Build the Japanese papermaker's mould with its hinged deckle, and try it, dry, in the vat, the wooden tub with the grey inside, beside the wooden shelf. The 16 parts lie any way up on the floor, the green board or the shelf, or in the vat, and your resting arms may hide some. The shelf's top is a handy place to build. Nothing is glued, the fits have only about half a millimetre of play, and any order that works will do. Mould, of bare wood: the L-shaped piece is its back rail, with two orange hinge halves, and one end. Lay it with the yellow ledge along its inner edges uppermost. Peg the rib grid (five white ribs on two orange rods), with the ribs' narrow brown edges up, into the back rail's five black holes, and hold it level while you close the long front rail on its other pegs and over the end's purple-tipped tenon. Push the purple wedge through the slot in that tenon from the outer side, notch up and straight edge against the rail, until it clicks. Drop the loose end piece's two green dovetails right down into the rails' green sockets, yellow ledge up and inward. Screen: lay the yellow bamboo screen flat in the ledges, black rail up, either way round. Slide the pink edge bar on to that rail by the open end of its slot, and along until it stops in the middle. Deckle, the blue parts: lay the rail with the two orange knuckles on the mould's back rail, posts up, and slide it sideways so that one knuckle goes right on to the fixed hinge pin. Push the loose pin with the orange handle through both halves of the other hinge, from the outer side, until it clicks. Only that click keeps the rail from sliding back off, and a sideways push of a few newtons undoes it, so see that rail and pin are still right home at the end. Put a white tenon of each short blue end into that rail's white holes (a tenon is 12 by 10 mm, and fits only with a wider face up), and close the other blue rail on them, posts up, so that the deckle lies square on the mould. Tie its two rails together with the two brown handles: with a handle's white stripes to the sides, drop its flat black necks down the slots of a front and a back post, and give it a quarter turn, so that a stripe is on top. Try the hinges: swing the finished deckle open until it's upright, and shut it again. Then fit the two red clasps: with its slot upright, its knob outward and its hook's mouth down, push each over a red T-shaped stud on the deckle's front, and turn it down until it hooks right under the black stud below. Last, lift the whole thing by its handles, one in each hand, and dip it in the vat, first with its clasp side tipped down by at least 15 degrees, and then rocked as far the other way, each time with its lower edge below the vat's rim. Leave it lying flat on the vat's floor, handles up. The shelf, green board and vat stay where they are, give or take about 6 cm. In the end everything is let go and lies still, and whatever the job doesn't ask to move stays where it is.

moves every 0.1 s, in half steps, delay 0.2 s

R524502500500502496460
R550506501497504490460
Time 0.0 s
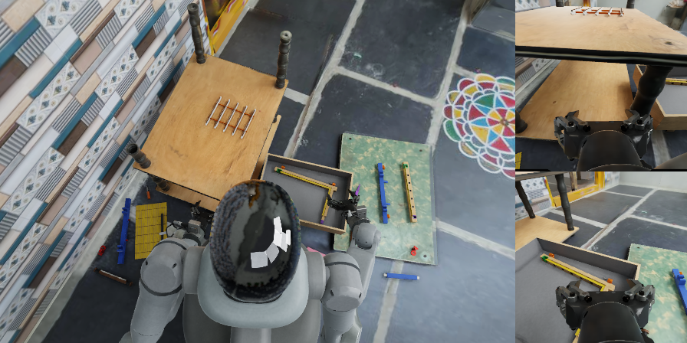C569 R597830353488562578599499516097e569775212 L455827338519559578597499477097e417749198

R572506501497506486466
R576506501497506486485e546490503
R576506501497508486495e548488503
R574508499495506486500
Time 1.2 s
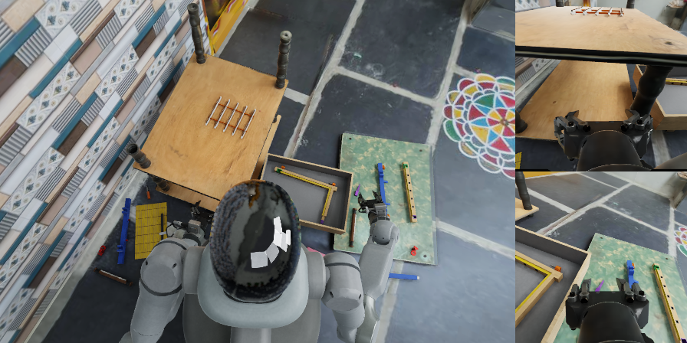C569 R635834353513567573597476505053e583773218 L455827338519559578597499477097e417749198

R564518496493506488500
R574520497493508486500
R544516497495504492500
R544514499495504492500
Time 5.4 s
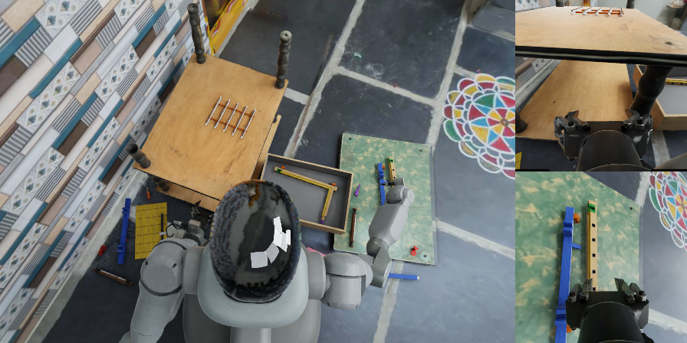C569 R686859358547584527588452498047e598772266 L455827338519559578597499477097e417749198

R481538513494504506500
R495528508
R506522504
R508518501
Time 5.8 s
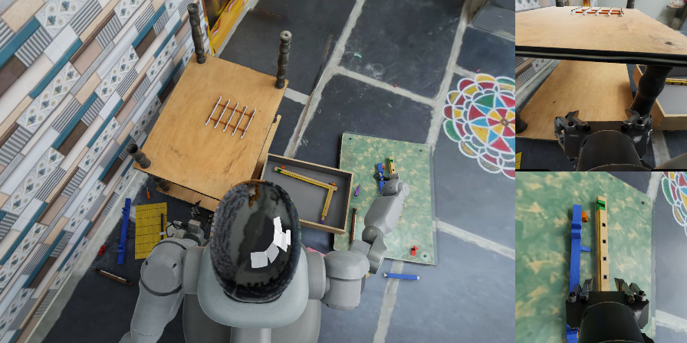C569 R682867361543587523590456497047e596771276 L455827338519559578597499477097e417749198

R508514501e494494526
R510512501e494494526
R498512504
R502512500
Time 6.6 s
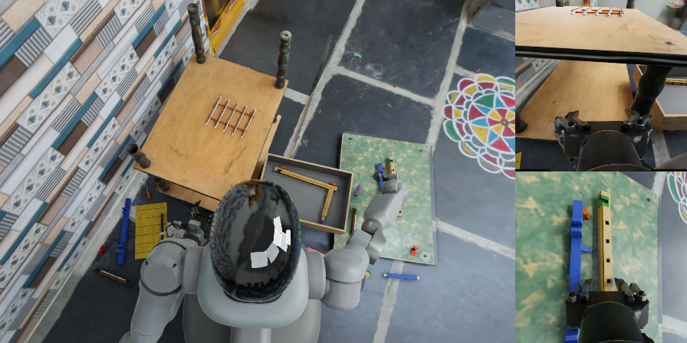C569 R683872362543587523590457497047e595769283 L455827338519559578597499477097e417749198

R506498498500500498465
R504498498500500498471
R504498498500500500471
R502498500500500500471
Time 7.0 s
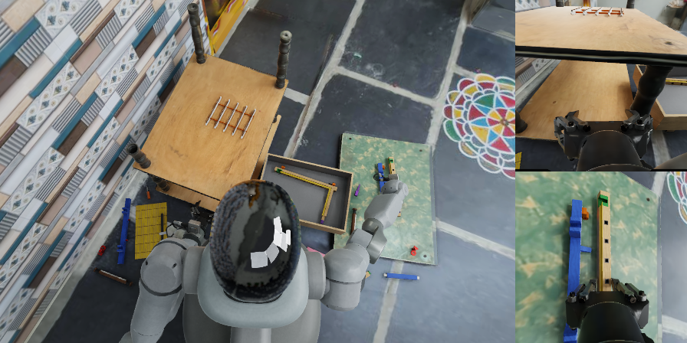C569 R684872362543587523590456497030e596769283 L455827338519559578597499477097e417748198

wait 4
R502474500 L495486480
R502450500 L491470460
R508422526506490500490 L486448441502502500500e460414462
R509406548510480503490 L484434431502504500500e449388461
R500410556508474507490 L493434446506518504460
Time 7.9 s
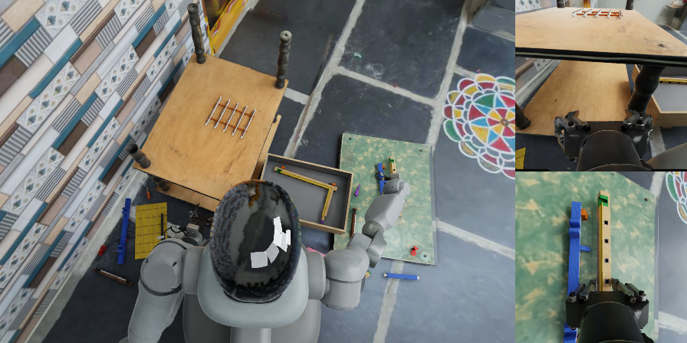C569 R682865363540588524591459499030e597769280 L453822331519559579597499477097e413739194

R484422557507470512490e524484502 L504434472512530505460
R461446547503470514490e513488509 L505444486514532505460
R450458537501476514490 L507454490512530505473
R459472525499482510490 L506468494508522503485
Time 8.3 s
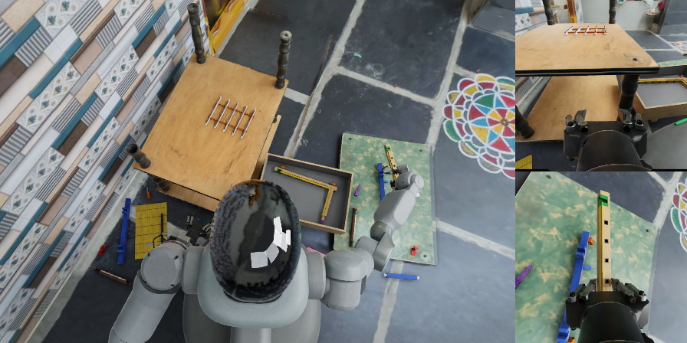C569 R677851373526590535593467516030e601767278 L453809323532554578592504460056e403722191

R457472523497482508490 L508468494508520503493
R445472522495480512490 L509464491510522503500
R443472524497480512490 L508466494510524503500
R445470520497480510490 L510468495508522503500
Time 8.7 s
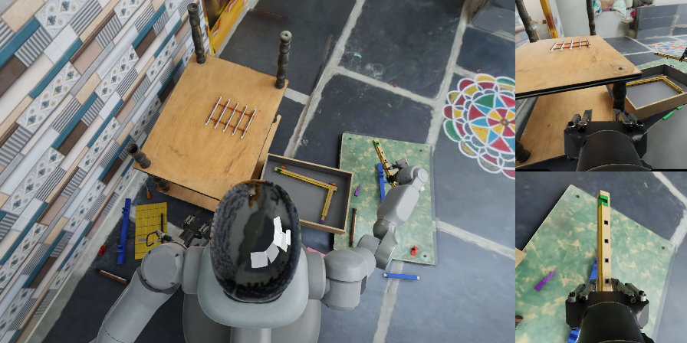C569 R666847377512593535593477530030e603766279 L455802322543549576584509446041e395715194

R441470514497480510490e497498510 L510468497508522503500
R439466516497482510490e497498512 L512466499510524503500
R459478517499490508490 L506480500506514504500
R457480513499488508490 L511480509506512504500
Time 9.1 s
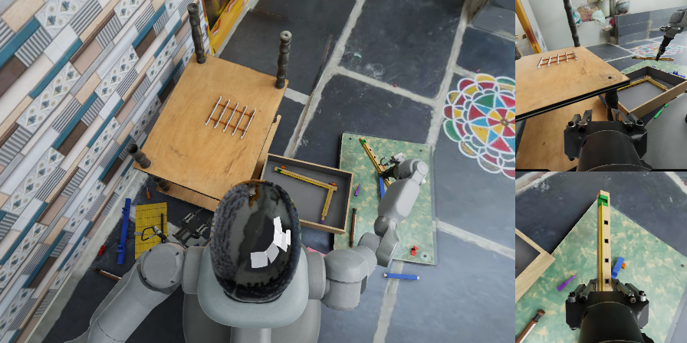C569 R653842380499595532589486543030e603764280 L457796321555545570573515434041e389710198

R442476506497484510490 L519472517508518501500
R437468510497484510490 L522464525512522503500
R463476510498490506490 L511478515508514501500
R460478507498490506490 L515478521506514504500
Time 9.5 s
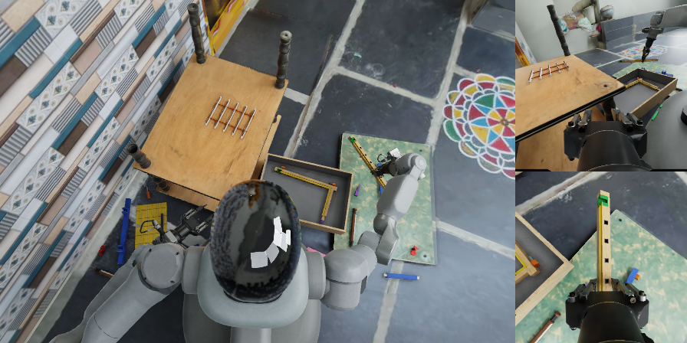C569 R642837381489595529586494552030e603764282 L460791324561543566565520427041e385710202

R444474502497486508490 L524476529508520505500
R434466506497484510490e518488497 L528466536512524505500
R460478507498490506490e522486495 L517480523506514504500
R470480498498492502490 L515484523506512506500
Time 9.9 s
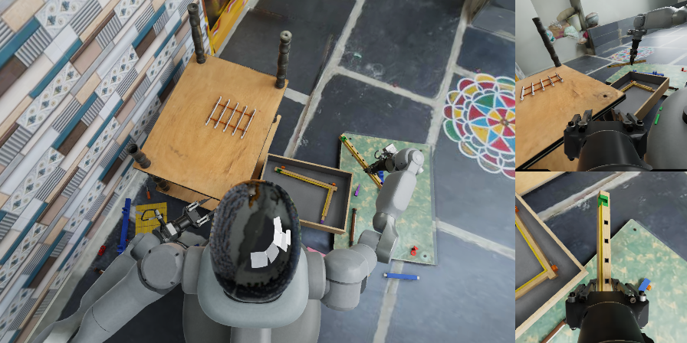C569 R630833382479594526581502559030e604763282 L465786328569541560554526420041e379713210

R450474495497490508490 L528480528508518505500
R432468498497486510490 L534474536510522507500
R464480500498490504490 L517486521504512506500
R470480496498490502490 L519490521505512508500
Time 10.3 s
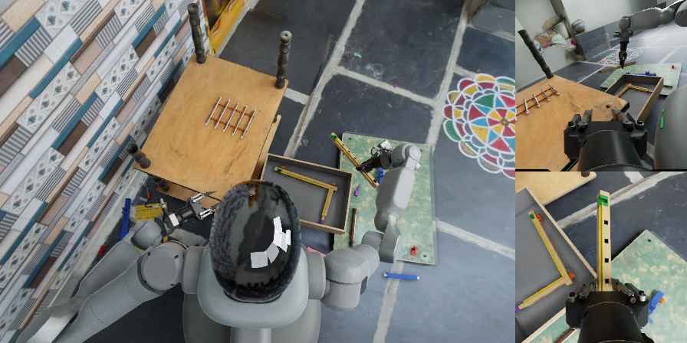C569 R620828382472593523577508564030e607761281 L469782334574541554543533416041e373716220

R447472493497490508490e541466489 L530486528507518512500
R441466494497486508490e544458493 L536480534509520511500
R474482494496490500490 L521488519506512506500
R471484492496492502490 L521492519506512508500
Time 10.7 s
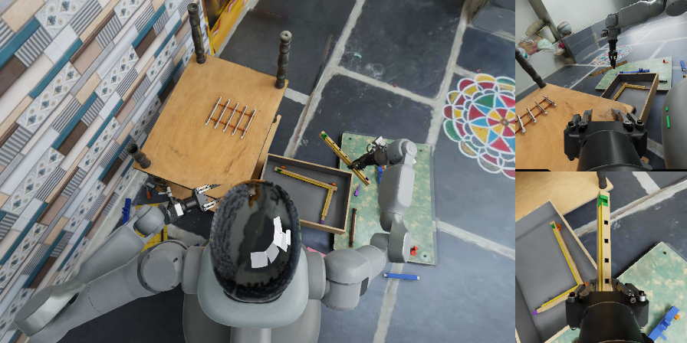C569 R609822381464592519571513569030e613756280 L475779339576544547531539413041e367717233

R447474489497490508490 L530492524507516514500
R437466492497488508490 L534486532509518515500
R466480494498492502490 L521494519505510510500
R465482490498492504490 L519496517505510510500
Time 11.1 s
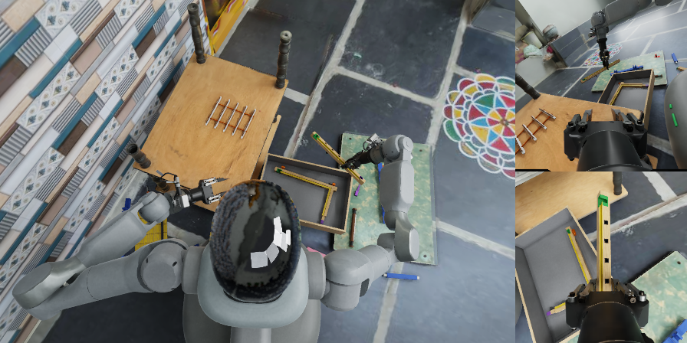C569 R599818380459590514566519573030e617751280 L480777344577548541518545413041e363714249

R447474487497492508490e520474501 L529494522507514514500
R437466490497490508490e520468505 L534490528509518515500
R467482492498492502490 L517500513505512512500e512378621
R467482490498492502490 L517504511505512514500e526424587
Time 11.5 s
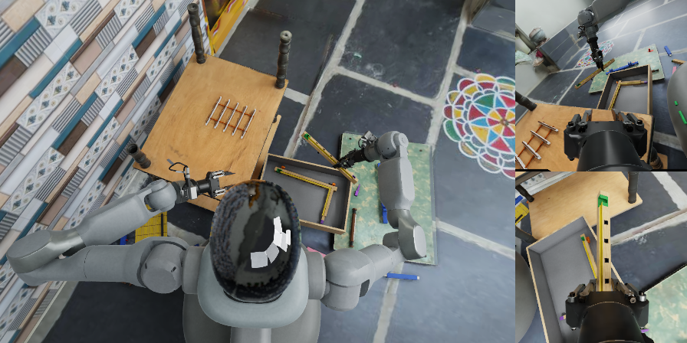C569 R589813378453588510560524576030e620747281 L487774349577551537508550414041e361701271

R449472487496492506490 L529494520507512514500
R435462488497490508490e513474509 L538486528511518517500
R463480490498492504490 L521494517507510510500
R467480490498494504490 L523494519507510510500
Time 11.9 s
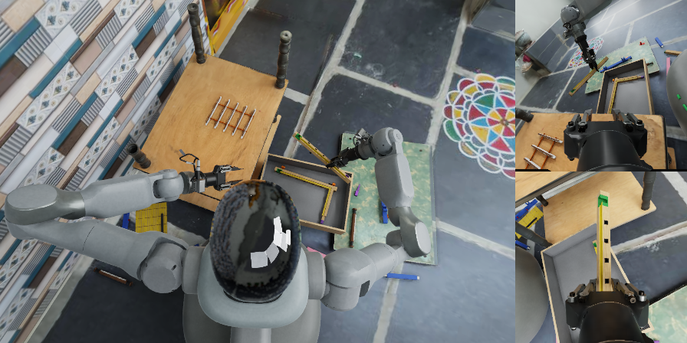C569 R579807376449586505555528579030e622744282 L492774352575558532493554416041e367680293

R453470487496492506490 L531494520509514515500
R441460486496492506490e552376523 L540486528513516517500
R469480488e547384515 L523494517507508510500
R480492467492496499490e535406508 L525494516507508510500
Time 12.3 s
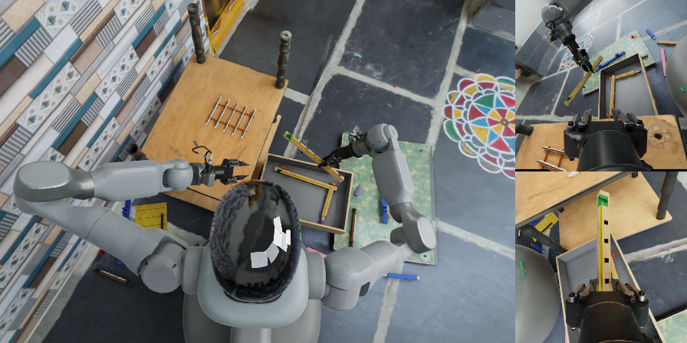C569 R570801375444583502549531581030e624738284 L497772355573562529483558420041e374673304

R469492460490492501490 L533492520507512516500
R446474471494490504490 L542486525511516517500
R467482484498494502490 L523492519509508509500
R467488480496494500490 L525494516507508510500
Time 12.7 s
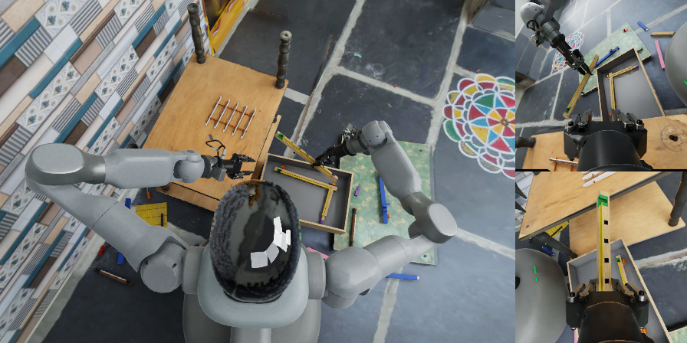C569 R560795371441580497544536582030e630719288 L505770359568568527469560426041e384665314

R450480475492494503490e500442524 L535496520509510515500
R440474472492490503490 L546490527511514517500
R464494476494492500490 L527496514507508510500
R463490478494494500490 L519496515506504508500
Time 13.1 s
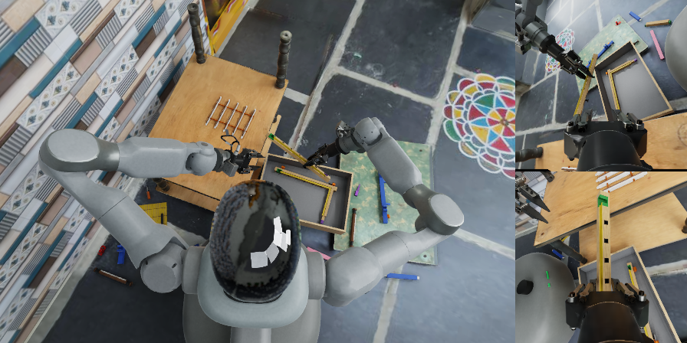C569 R552790369439579493541539582030e630711292 L510769362564572526460561432041e392660320

R455478481494496500490e490438529 L519500511505506510500
R455478479496494498490 L523498511505506508500
R466492476494494496490 L515498513504504506500
R477494483496496498490e487464519 L510500507
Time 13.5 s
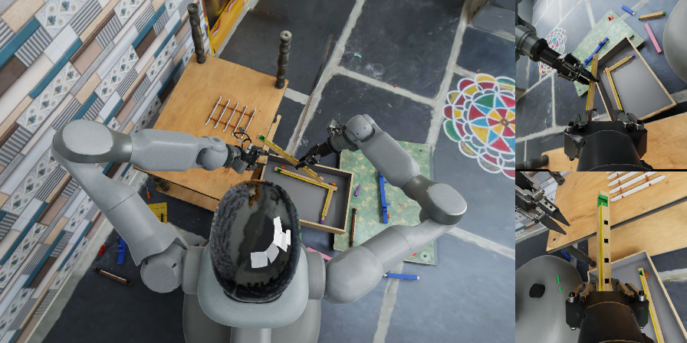C569 R543786365439578487538543582030e628701297 L515769365560575526452560437041e400656324

R481492489498496498490 L504500506
R483494487496498498490
R481490489e487466515
R486492493498498498490e487464515
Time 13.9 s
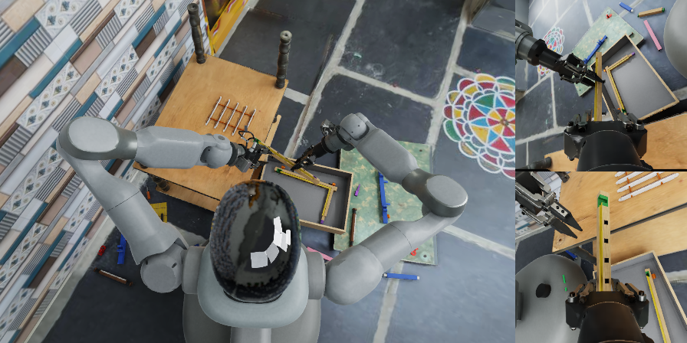C569 R539784362440578484537545582030e627695300 L517769365560576526450560438041e403655325

R489498491
R487496491498498496490
R488492493e487470513
R488492495498498500490e485466515
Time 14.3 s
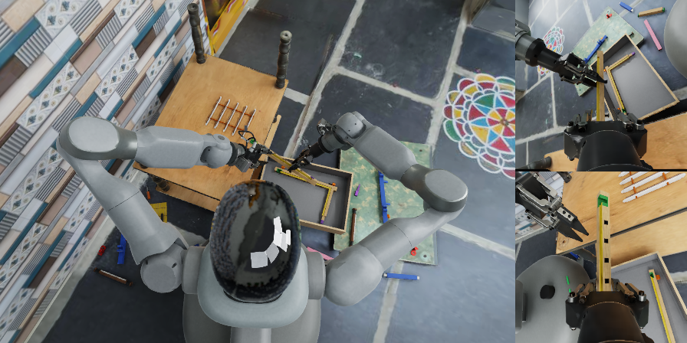C569 R536783361441579482537546581030e624689302 L517769366559576526450560438041e403655325

R495502492
R500504496
hold
hold
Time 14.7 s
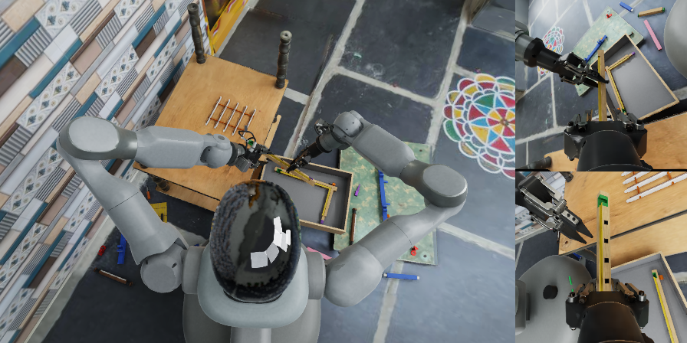C569 R535782360441579481536547581030e623686304 L517769366559576526450560438041e404656326

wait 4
L510516503502500502500
L519530509
L519532509502500500500
L511518509
L510512505
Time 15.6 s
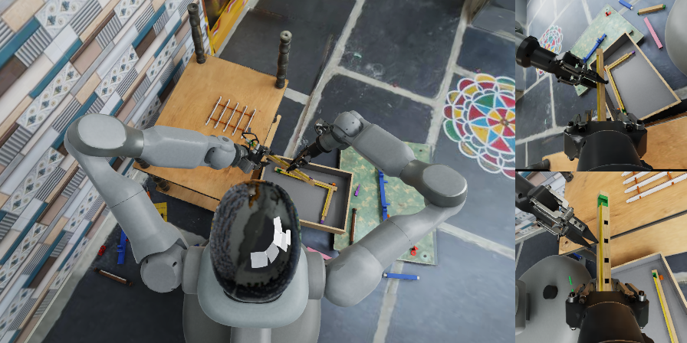C569 R535782360441579481536547581030e623685304 L519773367559576527450561438041e407657329

L512512507
L510514505
L508512505
L510510505
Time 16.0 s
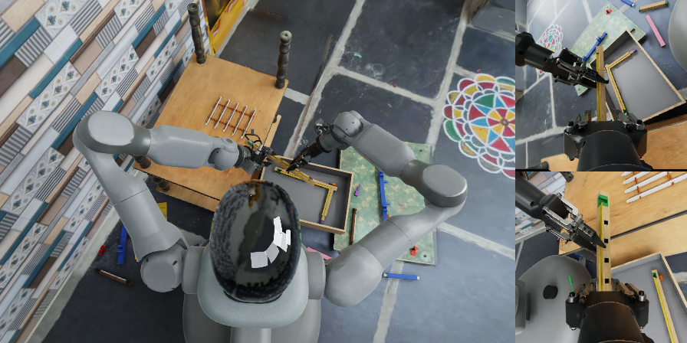C569 R535782360441579481536547581030e623685304 L521776368559576527450561438041e410659332

L510508505
L508508505
L506506506
L502502504500500500460
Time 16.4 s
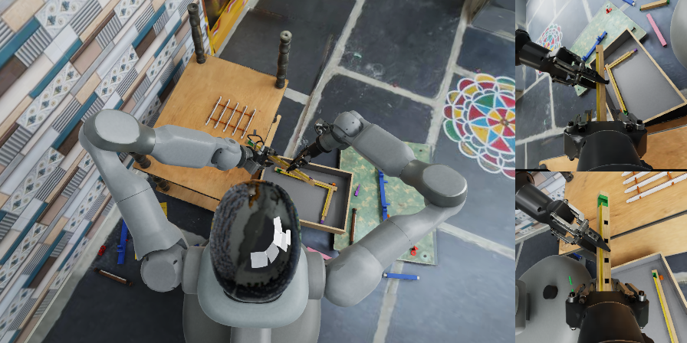C569 R535782360441579481536547581030e623685304 L523778368559576527450561438041e412661334

L502500502500500500460
L500500500500500500472
L500500500500500500481
L500500500500500498481
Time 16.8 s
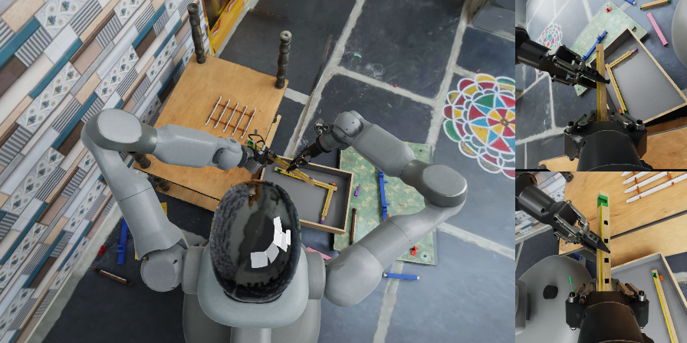C569 R535782360441579481536547581030e623685304 L523779369559576527450561438020e412661334

L500500500500500498481
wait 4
R500500500500500500514
R500500500500500500514
R500500500500500500512
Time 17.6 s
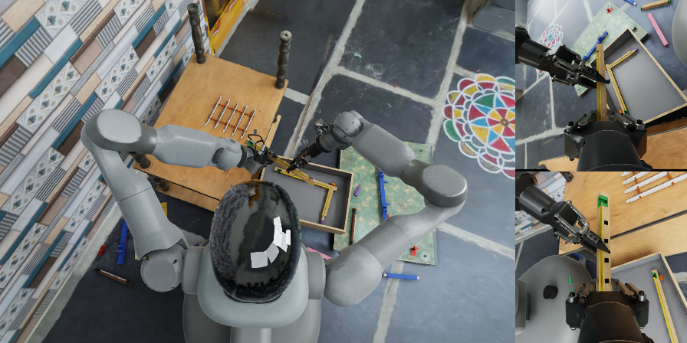C569 R535782360441579481536547581030e623685304 L523779369559576527450561438020e412662334

hold
hold
hold
hold
